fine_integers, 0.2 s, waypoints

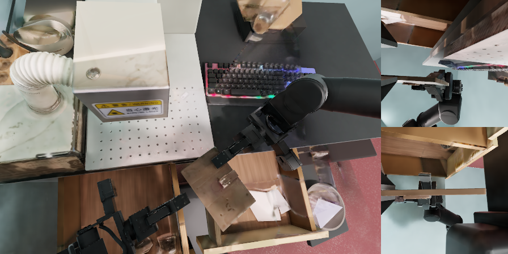R 187 -112 60, -46 88 -14, -3 14 99, 7. L 107 -9 29, 32 -94 -10, 9 -7 99, 39. Camera 157 28 497, 28 -17 -95, -14 -98 14
18739,-11180,6049,4783,-20862,-18049,684,10667,-874,2889,16407,3274,2021,3905

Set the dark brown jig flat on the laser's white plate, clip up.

19404,-10550,6245,5366,-20433,-17949,0,10617,-1150,3358,16073,2975,2157,3984
